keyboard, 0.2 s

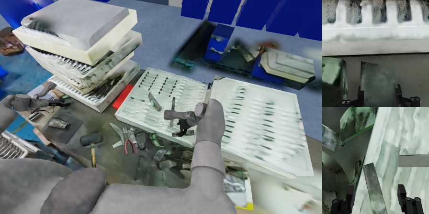R 108 703 296, -34 94 10, 9 -7 99, 57. L -699 820 550, 29 79 54, 88 0 -47, 40. Camera 888, 1 85 53, 100 -1 0

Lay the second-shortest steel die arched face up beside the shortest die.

R> d32 f6 w2 i2 q5 l7 x6 L> x40
